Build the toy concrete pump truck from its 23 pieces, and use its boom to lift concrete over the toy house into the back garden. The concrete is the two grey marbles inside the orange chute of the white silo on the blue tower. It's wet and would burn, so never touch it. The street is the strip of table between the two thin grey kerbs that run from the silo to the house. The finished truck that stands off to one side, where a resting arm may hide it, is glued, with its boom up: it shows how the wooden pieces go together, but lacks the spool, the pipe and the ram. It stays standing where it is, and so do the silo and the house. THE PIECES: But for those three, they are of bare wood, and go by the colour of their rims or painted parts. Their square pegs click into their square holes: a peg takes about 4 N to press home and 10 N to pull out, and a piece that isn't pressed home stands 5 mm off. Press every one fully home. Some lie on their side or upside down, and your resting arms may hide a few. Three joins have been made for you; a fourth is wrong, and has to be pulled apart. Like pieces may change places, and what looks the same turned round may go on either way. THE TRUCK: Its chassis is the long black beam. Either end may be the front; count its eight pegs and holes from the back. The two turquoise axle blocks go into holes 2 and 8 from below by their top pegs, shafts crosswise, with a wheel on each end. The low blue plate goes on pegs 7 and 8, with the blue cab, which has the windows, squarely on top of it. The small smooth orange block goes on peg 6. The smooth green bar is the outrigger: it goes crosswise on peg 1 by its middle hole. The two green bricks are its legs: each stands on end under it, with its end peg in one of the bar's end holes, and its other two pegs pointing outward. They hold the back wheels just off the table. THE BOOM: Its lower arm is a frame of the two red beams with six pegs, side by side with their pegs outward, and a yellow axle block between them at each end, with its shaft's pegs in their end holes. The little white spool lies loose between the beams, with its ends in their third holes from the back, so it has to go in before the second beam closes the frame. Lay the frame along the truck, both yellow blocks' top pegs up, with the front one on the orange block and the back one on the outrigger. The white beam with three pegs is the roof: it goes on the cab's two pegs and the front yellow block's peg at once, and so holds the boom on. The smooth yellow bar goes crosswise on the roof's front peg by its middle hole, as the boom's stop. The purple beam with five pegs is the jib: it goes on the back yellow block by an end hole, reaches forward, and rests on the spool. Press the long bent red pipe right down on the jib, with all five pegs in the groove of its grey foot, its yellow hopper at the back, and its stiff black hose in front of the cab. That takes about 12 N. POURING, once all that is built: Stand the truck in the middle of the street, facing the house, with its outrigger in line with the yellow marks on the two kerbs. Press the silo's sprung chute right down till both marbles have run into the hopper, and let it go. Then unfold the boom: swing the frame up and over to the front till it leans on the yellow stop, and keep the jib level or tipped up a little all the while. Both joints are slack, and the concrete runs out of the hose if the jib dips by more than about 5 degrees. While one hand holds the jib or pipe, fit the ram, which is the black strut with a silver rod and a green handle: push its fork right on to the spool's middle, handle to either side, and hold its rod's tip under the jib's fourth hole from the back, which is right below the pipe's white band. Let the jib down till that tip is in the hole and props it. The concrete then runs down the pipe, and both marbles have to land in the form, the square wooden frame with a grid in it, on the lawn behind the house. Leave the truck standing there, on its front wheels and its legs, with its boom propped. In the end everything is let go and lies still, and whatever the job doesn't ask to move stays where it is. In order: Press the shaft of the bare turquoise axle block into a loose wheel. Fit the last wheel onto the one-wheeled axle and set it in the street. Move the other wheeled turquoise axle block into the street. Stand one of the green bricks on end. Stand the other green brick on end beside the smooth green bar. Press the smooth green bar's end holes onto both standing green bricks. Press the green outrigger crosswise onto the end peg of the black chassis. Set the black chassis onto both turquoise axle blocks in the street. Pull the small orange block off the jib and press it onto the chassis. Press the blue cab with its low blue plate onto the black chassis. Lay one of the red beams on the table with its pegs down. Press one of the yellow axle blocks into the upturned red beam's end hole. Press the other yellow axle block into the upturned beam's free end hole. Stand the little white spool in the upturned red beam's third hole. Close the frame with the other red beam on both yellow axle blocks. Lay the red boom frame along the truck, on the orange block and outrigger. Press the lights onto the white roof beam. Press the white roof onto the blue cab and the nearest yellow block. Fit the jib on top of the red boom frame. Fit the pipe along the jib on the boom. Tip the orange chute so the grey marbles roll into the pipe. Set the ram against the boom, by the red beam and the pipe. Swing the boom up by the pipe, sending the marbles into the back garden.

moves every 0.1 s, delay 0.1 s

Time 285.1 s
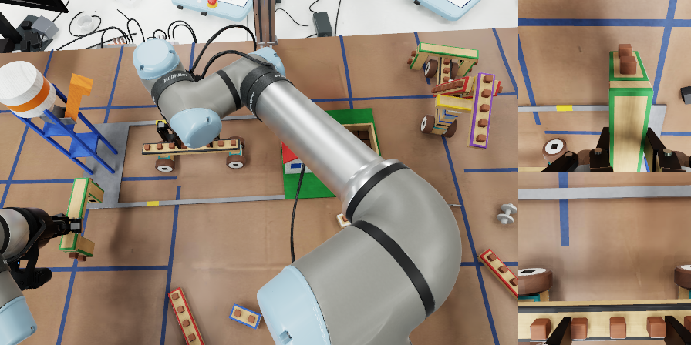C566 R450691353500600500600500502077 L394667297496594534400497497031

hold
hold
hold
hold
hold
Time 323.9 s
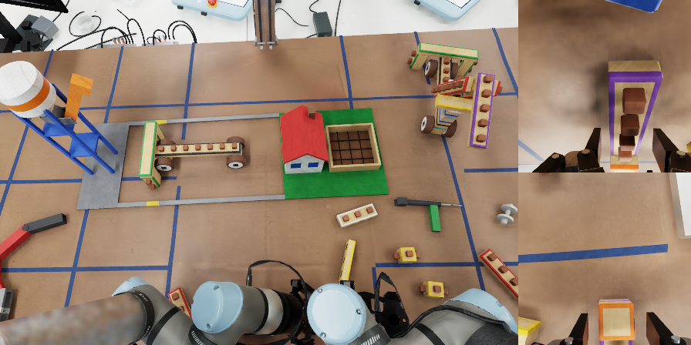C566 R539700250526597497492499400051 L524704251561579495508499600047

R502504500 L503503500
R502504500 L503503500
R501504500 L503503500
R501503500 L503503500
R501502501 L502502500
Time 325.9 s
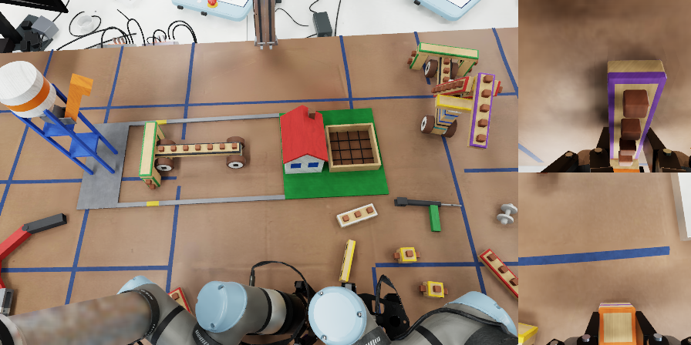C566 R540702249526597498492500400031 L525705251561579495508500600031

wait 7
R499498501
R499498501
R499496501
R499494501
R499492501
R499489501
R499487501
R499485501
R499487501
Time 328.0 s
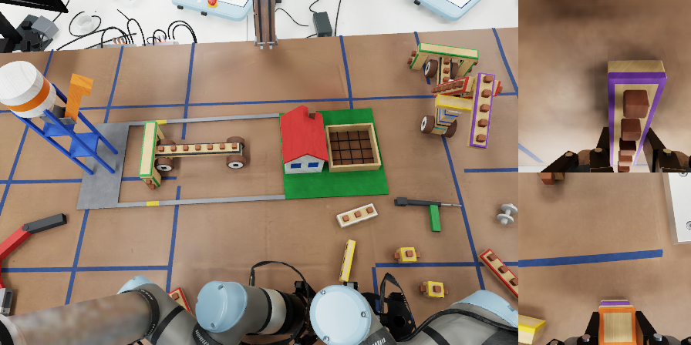C566 R540696249526597498492500400031 L525705251561579495508500600031

R499498501
hold
hold
L500500501501499500516
L500500501501499500516
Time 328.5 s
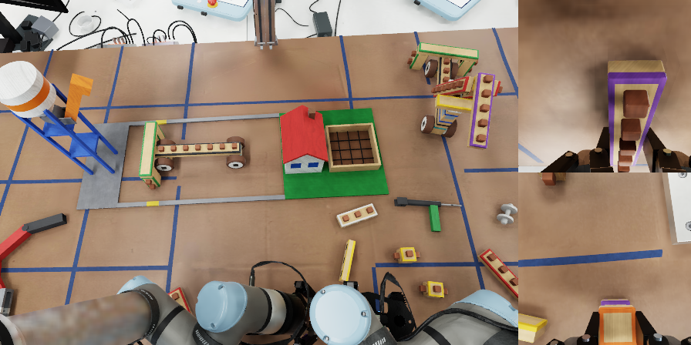C566 R540695250526597498492500400031 L525705251561579495508500600031

L500500501500500500516
L500500499500500499516
L500500498500500500514
hold
hold
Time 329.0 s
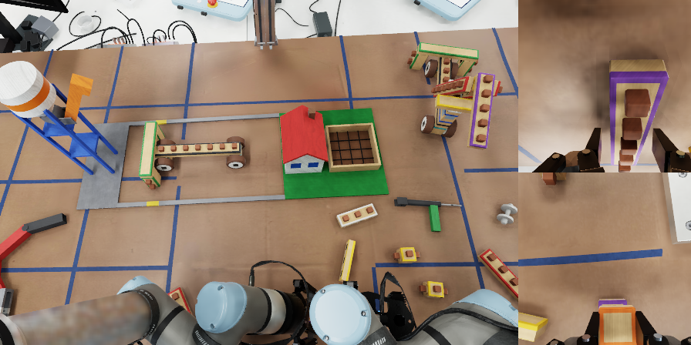C566 R540695250526597498492500400031 L525705251561579496508500600047

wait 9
L497497501
L494493501
L490489501
L487486501
L485484502
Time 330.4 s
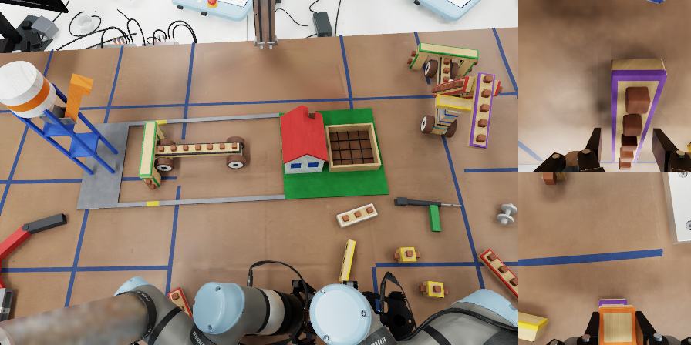C566 R540695250526597498492500400031 L524704251561579496508499600047

L484482502
L487486501
R499500501 L486488503500501501500
R497500503 L485490504500501502500
R496499505 L482490506500502503500
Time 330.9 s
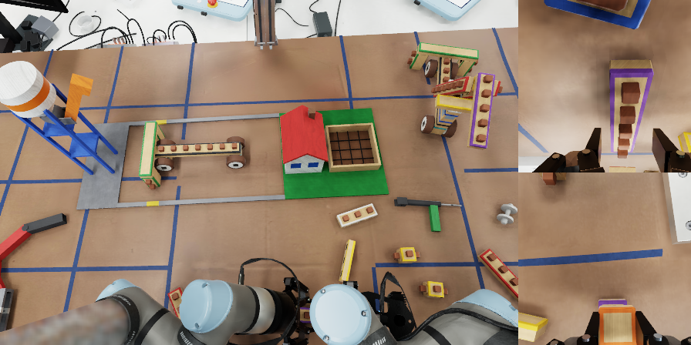C566 R540695250526597498492500400031 L520699252560580496508499600047

R494499507 L480490507500502504500
R494498508 L479490508501502504500
R493498508 L479491508501502504500
R491498510 L479492509501502504500
R489498512 L479493509501502504500
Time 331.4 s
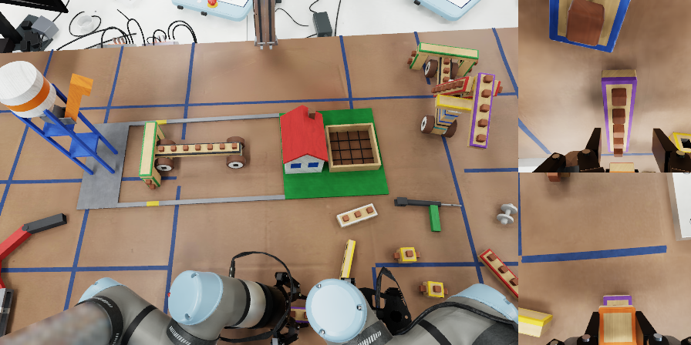C566 R539695251526597498492500400031 L514696254557582495510499600047

R487498515 L478493510501502505500
R486498516500499500490 L478494510501502505500
R485498517 L478493511501502505500
R485498518 L478493511501502505500
R485498518 L478493511501502505500
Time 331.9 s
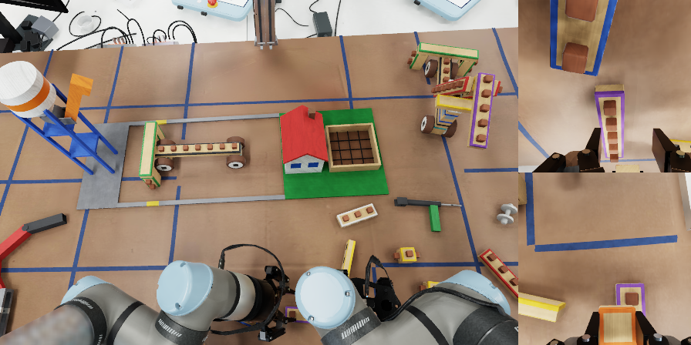C566 R535695256526597498492500400031 L508694257553584495512499599047

R486498516 L480494511501502505500
R486497517 L480494511501502505500
R485497517500499501490 L480494511501502505500
R484497518 L479493511501502505500
R484497519 L479493511501502505500
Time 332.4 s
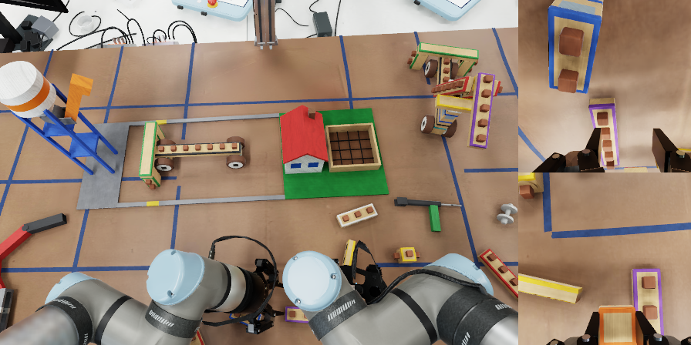C566 R531694261526597498493500400031 L501692260549587494514498599047

R483498519 L478493511501502505500
R483498519 L478493511501502505500
R483498519 L478493511501502505500
R484498518 L479494511501502504500
R484497518500499500490 L479494511501502504500
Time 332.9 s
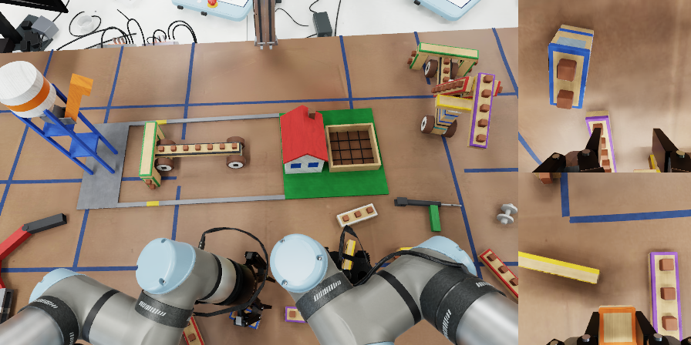C566 R527694267525597498493500400031 L495690263544590494517498599047

R484497519 L479494511502502505500
R484497519 L479493511502502505500
R483497519 L479493511502502505500
R483497519 L478493511501502505500
R483498519 L478493511501502505500
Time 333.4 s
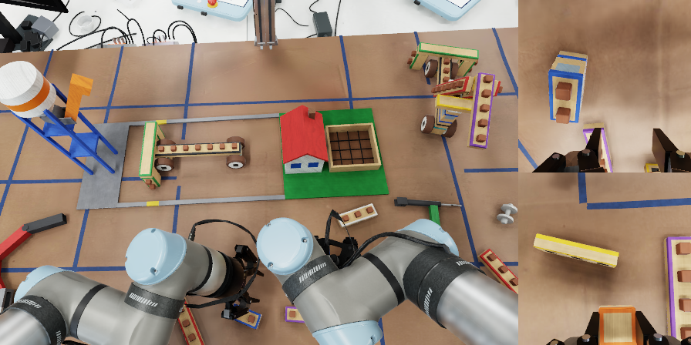C566 R522693272525597498494500400031 L489688266539592495519497598047

R483498519500499501490 L478493511501502505500
R484498519 L479493511501502505500
R484498519 L479493511501502505500
R484497519 L479493511501502505500
R484497519 L479493511501502505500
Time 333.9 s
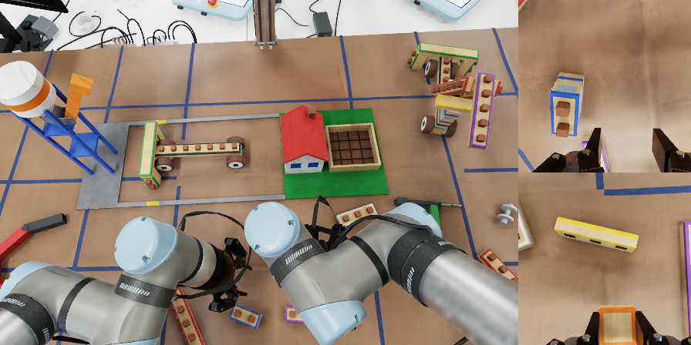C566 R518692278525597499495500400031 L483686269534594495521498598047

R483497519 L478493511501502505500
R483497519 L478493511501502505500
R483498519500499500490 L478493511501502505500
R483498519 L478493511501503505500
R484498518 L479494511501502505500
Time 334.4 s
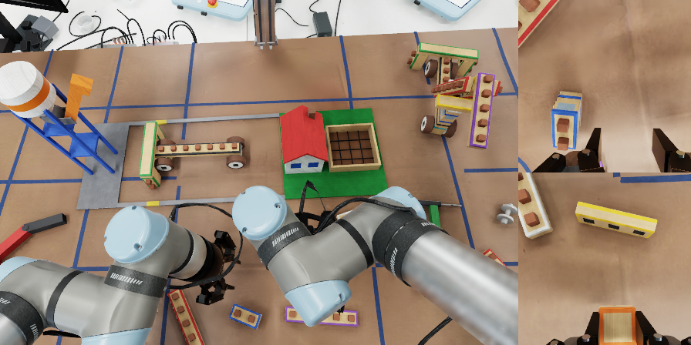C566 R513692284525597499495500400031 L476684272529596495523498597047

R484498518 L479494511501502505500
R484497518 L479493511501502505500
R484497519500499500490 L479493511501502505500
R483497519 L478493511502502505500
R483497519 L478493511502502505500
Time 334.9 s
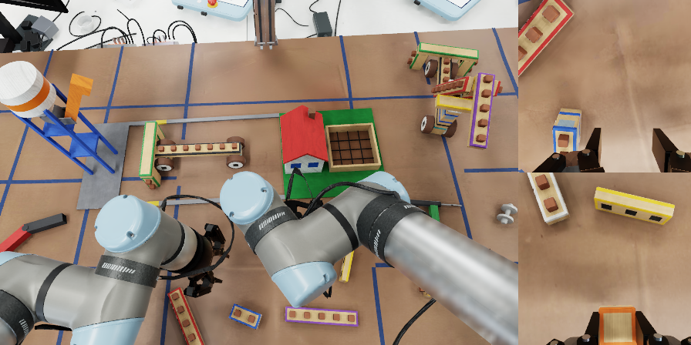C566 R509691290525597499496500400031 L470683275524597496526498597047

R483498519 L478493511502502505500
R483498519500499501490 L478493511501502505500
R484498518 L479493511501502504500
R484498518 L479493511501502504500
R484497518 L479493511501502505500
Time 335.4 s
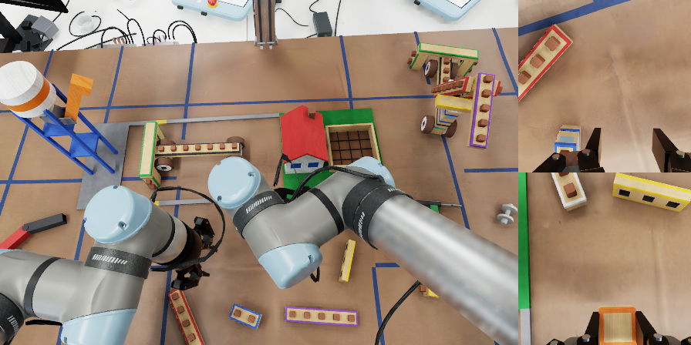C566 R504690295525597499496500400031 L464681279519598497528498596047

R483497519 L479493511501503505500
R483497519 L478493511501503505500
R483498519 L478493511501503505500
R483498519500499500490 L478493512501502505500
R483498519 L478493512501502505500
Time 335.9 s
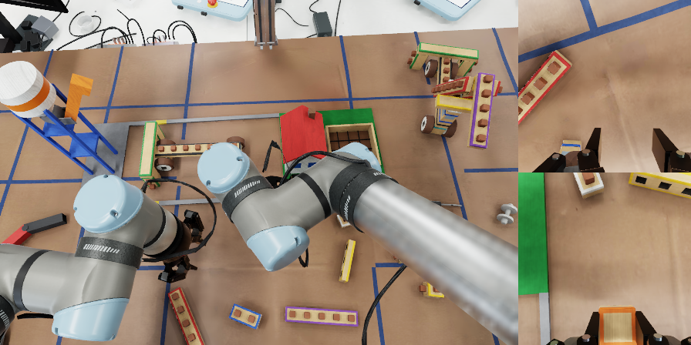C566 R500690301524597499497500400031 L457679282514599497531498595047

R484498518 L479493511501502505500
R484498518 L479494511501502505500
R484497518 L480494510501502505500
R484497519500499500490 L480494510501502504500
R483497519 L481494510501502504500
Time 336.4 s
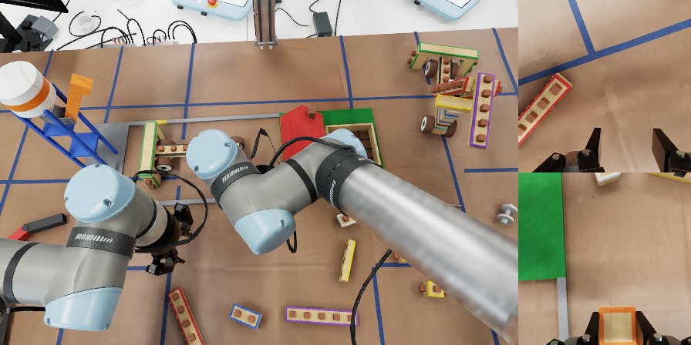C566 R495689307524597499497500400031 L451677285509600498533499594047

R483498519 L481494510501502504500
R483498519500499501490 L481494510501502504500
R483498519 L481493510501502504500
R484498518 L481494509501502504500
R484498518 L484495508501501504500
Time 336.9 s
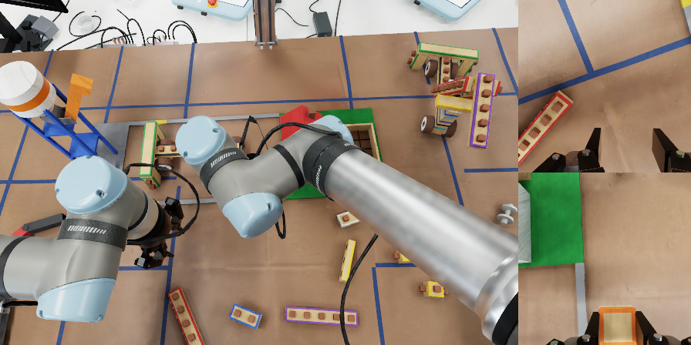C566 R491689313524597500498500400031 L446675288505600499535500594047

R484497518 L487496507501501503500
R483497519500499500490 L490497506
R483497519 L492497505
R483498519 L493497504501500502500
R483498519 L493497504
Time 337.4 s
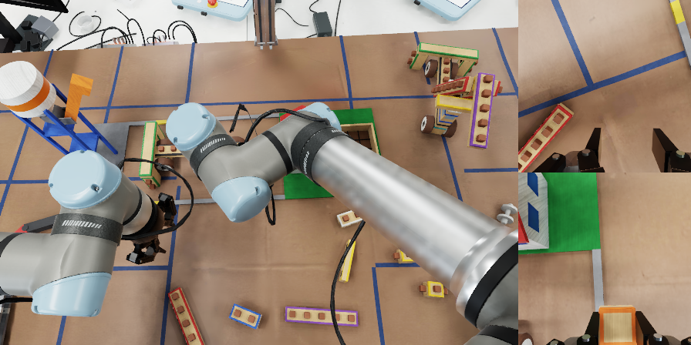C566 R486688319523597500498500400031 L442674290502600500536500593047

R483498519500499500490 L493497504
R484498518 L493498504500501502500
R484498518 L495498503
R484498518 L496499502
R484498519500499500490 L498500502
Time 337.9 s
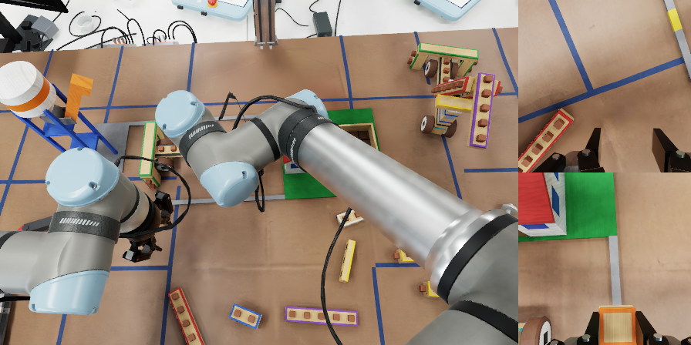C566 R482687324523597500499500400031 L440673290500600500537500593047

R483497519
R483497519
R483497519500499501490
R483498519
R484498518
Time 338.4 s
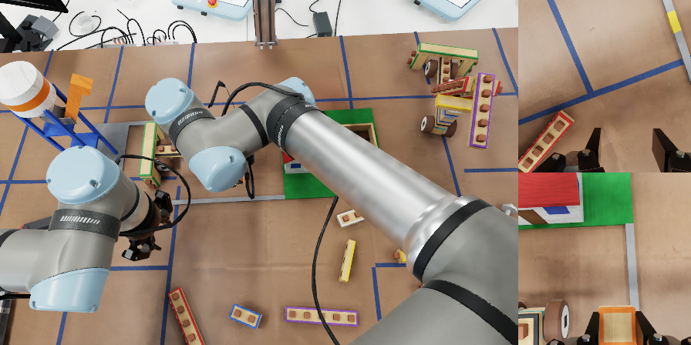C566 R477687330523597500499500400031 L440673291499600500537500593047

R484498518
R484498518
R484498518500499500490
R483498518
R483498518
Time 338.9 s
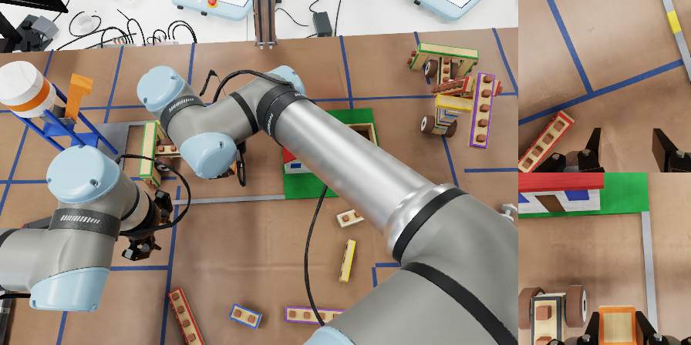C566 R473686336523597500500500400031 L440673291499600500537500593047

R483498518
R483498519500499500490
R484498518
R485498517
R486498516
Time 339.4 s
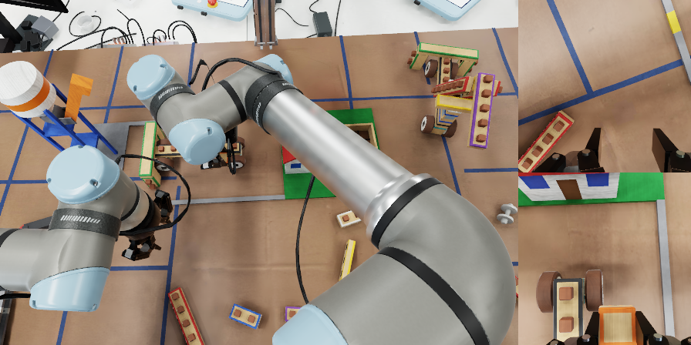C566 R468685342523597500501500400031 L440673291499600500537500593047

R486498515
R487498514500499500490
R488498513
R489498511
R491499510
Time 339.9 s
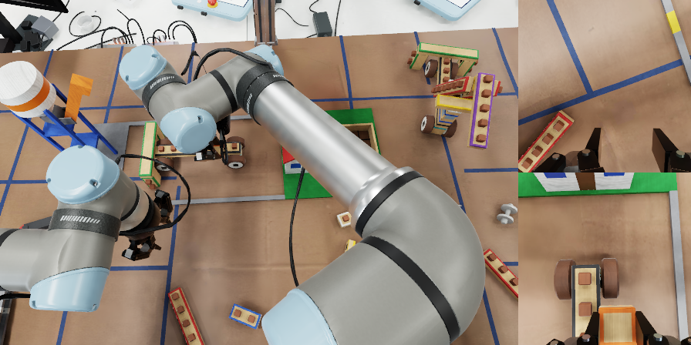C566 R464685346523597500501500400031 L440673291499600500537500593047

R492499509
R492499508
R493499507
R493499506
R494499506
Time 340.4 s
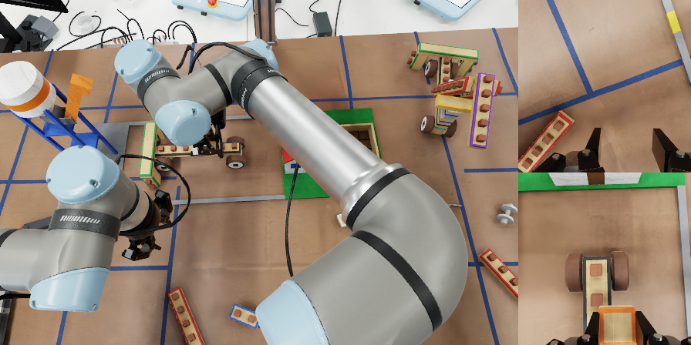C566 R462685349523597500501500400031 L440673291499600500537500593047

R494499505
R495500505500499501490
R496500504
R496500503
R496500503
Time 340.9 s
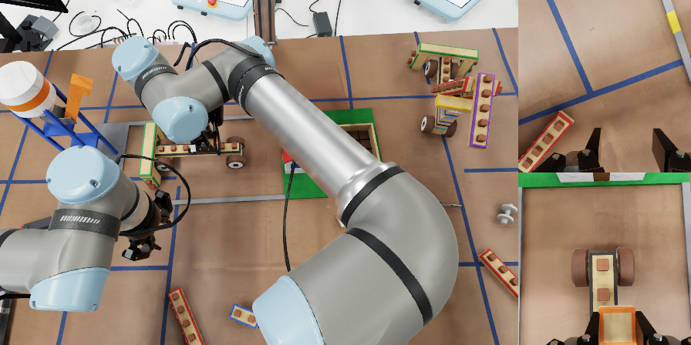C566 R461684351522597501502500400031 L440673291499600500537500593047

R496500503
R496500504
R497500503
R497500503
R497499503
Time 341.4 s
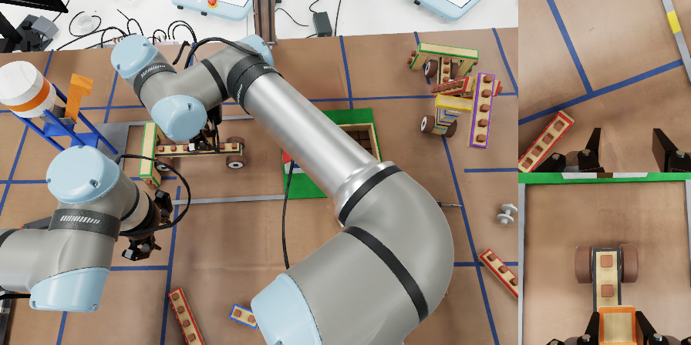C566 R460684352522598501502500400031 L440673291499600500537500593047

R497499503
R497499503
R496500503
R497500503
R497500502
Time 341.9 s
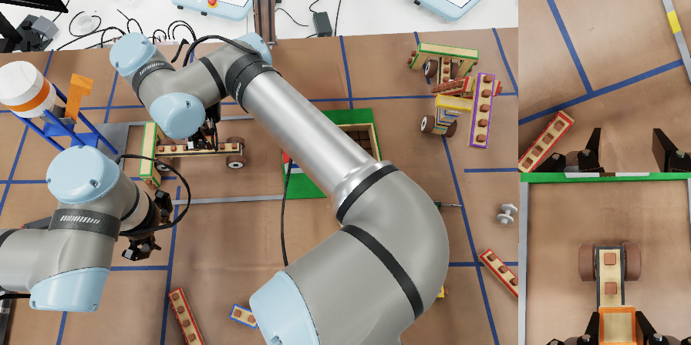C566 R459684353522598501502500400031 L440673291499600500537500593047

R498500501
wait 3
R499501500
R499502500500500499490
R500503500
R500504500
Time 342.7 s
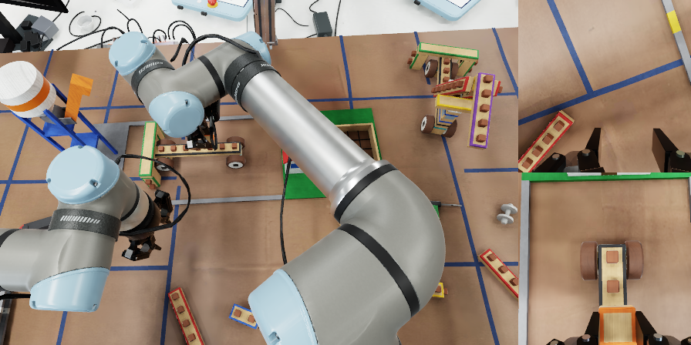C566 R459684353522598501502500400031 L440673291499600500537500593047

R501504500
R501504500
R501504500
R501505500
R501505500500500499490
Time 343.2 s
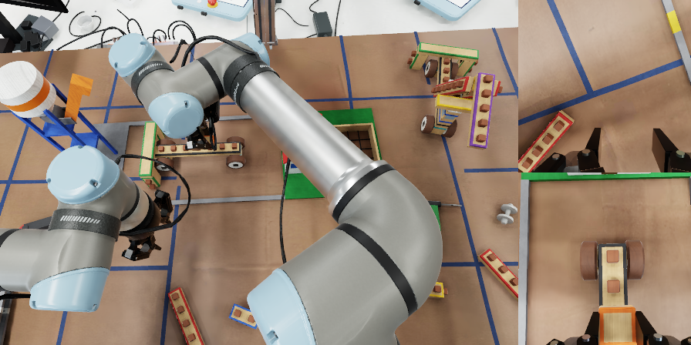C566 R459685353522597501502500400031 L440673291499600500537500593047

R501504500
R501504500
R500504500
R500504500
R500503500
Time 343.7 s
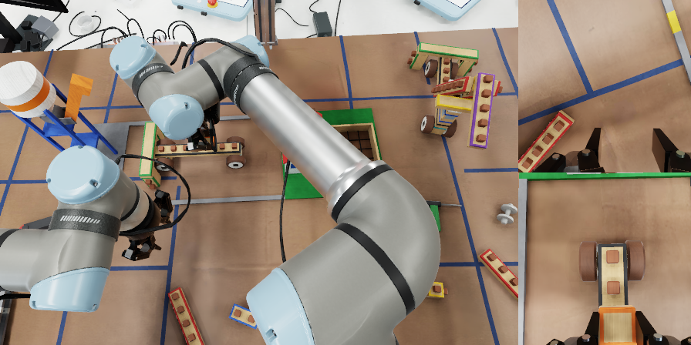C566 R459687353523597500502500400031 L440673291499600500537500593047

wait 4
R500502500
R500502500
R500503500
R500503500
R500504500
R500504500
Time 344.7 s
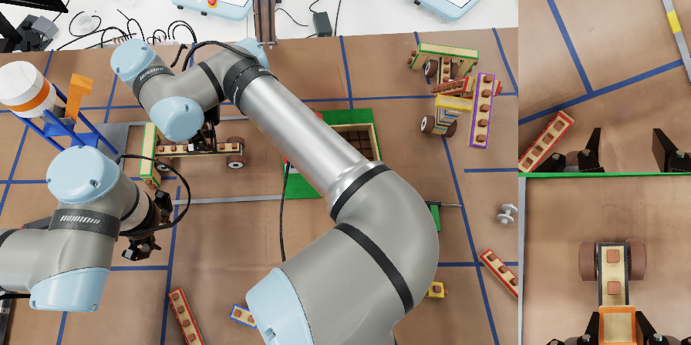C566 R459688353523597501502500400031 L440673291499600500537500593047

R500504500
R500503500
R500503500
R500504500
R500504500
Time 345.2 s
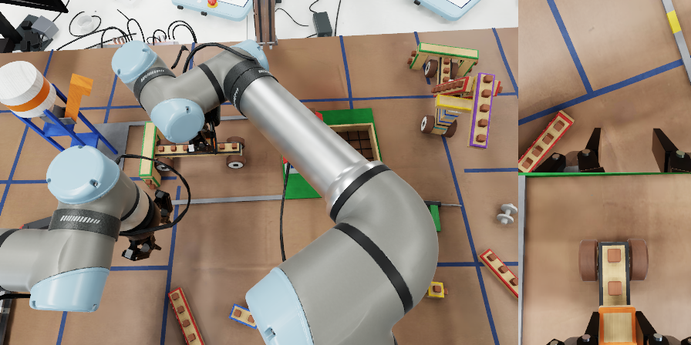C566 R459689354523597501502500400031 L440673291499600500537500593047

R500504500
R500503500
R500503500
R500504500
R500503500
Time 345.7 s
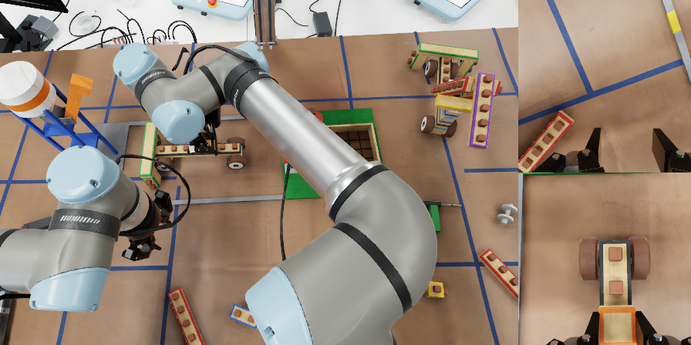C566 R459690354523597501502500400031 L440673291499600500537500593047

R500504500
R500504500
R500503500
R500502500
hold
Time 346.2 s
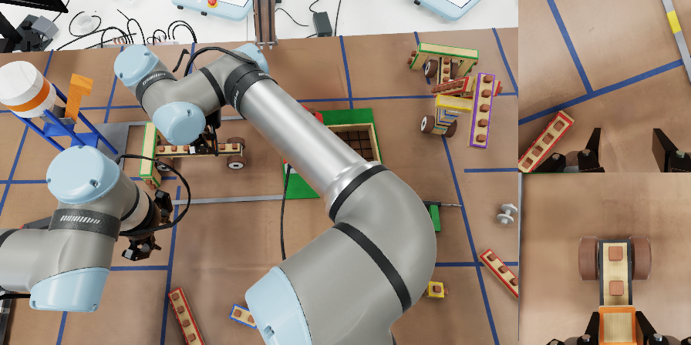C566 R459691354523597501502500400031 L440673291499600500537500593047

hold
hold
hold
R500500500500500500516
R500500500500500500516
R500500500500500500516
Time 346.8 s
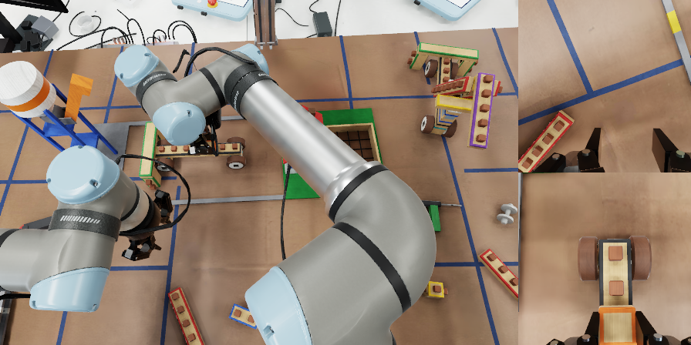C566 R459691353523597501502500400031 L440673291499600500537500593047

R500500500500500500516
R500500500500500500513
hold
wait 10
R499495500 L504501496500500500505
R498490500 L508503492500500500505
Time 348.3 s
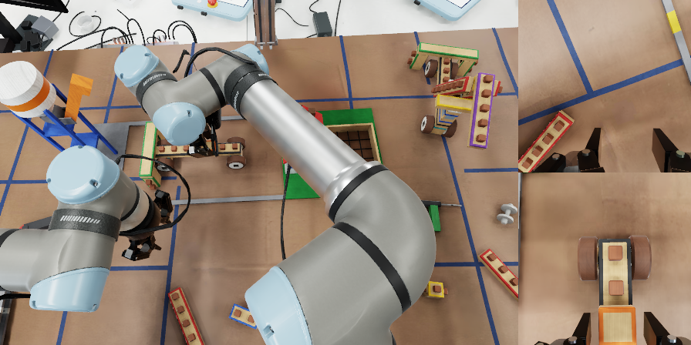C566 R459692353523597501502500400047 L440673291499600500537500593047

R498490500 L509503492500500500505
R497488500 L511504489500500500505
R497487500 L513505487
R497486499 L515506486
R498484499 L517507484
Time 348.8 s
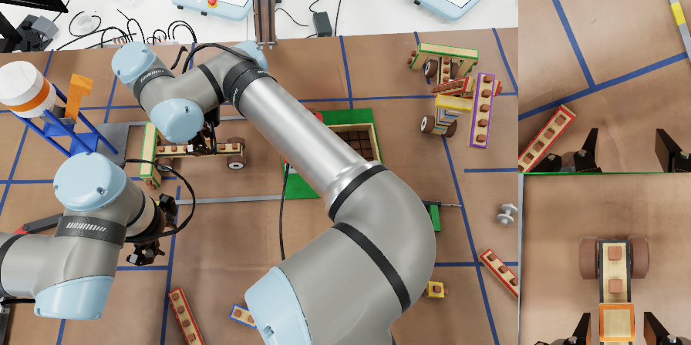C566 R459689353524597500502500400047 L443674288499600500537500593052

R498483499 L518507484
R498482499 L518507483
R498485499 L515506485
R501487497501501501505 L515506485
R505488496501501501505 L516506485
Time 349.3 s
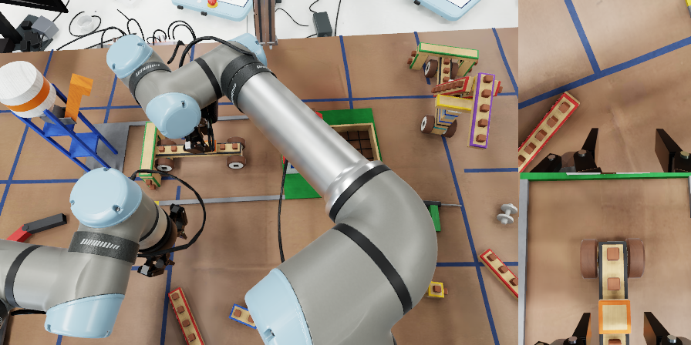C566 R458685353524597500502500400047 L448676284499600500537500593052

R509489494501502502505 L517506485
R512491494501502502505 L517506484
R514491494501503502500 L518506484
R514491494501503502500 L518507484
R514492493501503502500 L518507483
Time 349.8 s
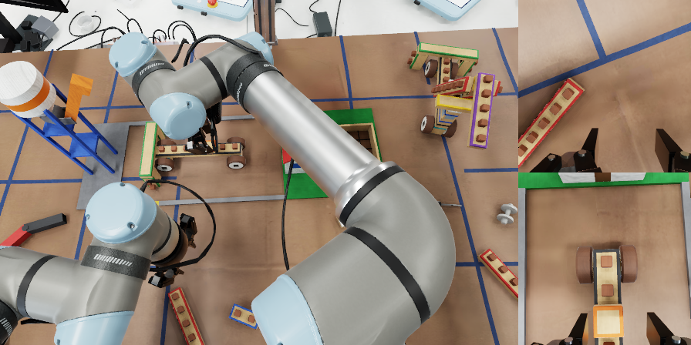C566 R461683351522597501500501400051 L452678279499600500537500593052

R512492494501502502500 L516506485
R514493493501502502500 L515506485
R517494493501503502500 L515506485
R519494492502503503500 L516507485
R521495491502504503500 L516507484
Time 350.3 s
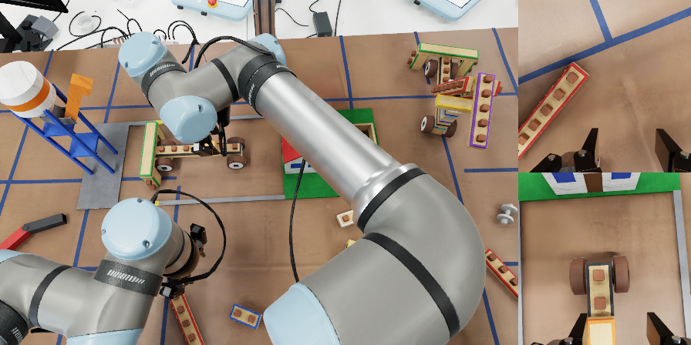C566 R465681349520598501498502400051 L457680275500600500537500593052

R522495491502504503500 L517507484
R522495490502504503500 L517507484
R522495490501503503500 L517507484
R521495490501503503500 L516507485
R521495491501503503500 L516507484
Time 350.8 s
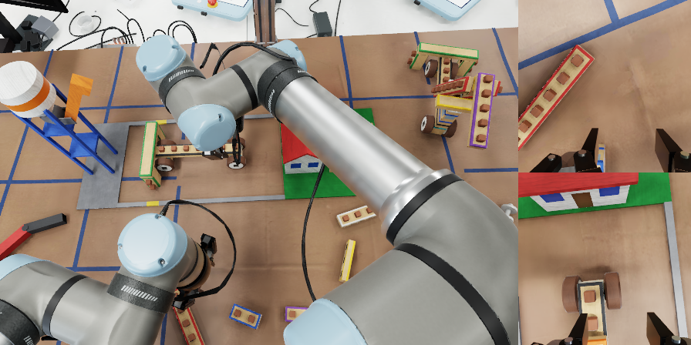C566 R471680346518598502494503400051 L462681270500600500537500593052

R522494491502503503500 L516507484
R522494491502504503500 L516507484
R522494490502504503500 L517507484
R522495490502504503500 L517507484
R522495490502504503500 L517507484
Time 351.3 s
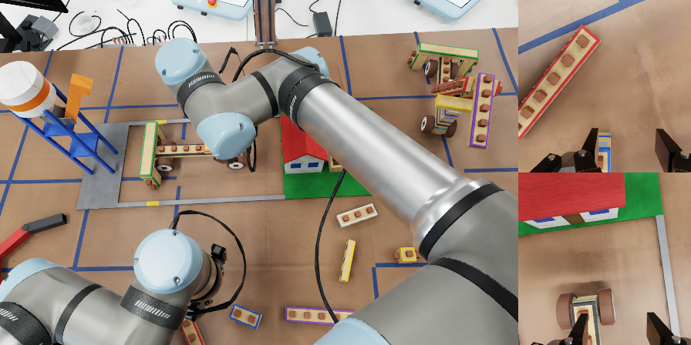C566 R478678343515599503491505401051 L467683266500600500537500593052

R523495490502504503500 L517507484
R522495491501503503500 L516507484
R522495490501503503500 L515507485
R522495490501503503500 L515507485
R522495490501503503500 L515507486
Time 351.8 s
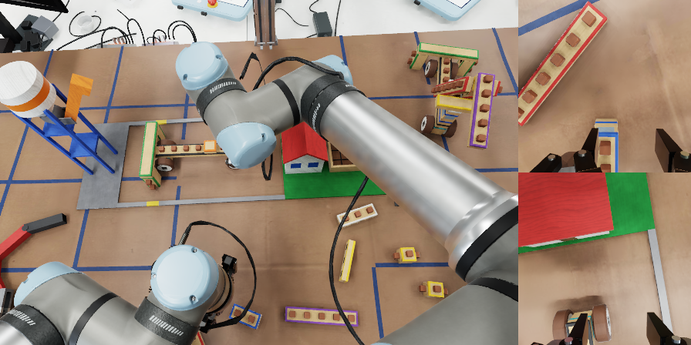C566 R484677340512599504487506401051 L472685261500600500537500593052

R522495490502504503500 L515507486
R522495490502504503500 L514506486
R522495490502504503500 L514506486
R522495490502504503500 L514506486
R521495491502503503500 L514506486
